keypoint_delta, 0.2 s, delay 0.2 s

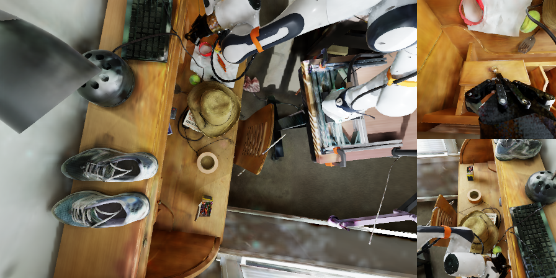R -93 722 508, -68 72 15, -22 -1 -98, 0. Camera 944, 0 100 6, 100 0 0

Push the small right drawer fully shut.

R484499511499498503498498503
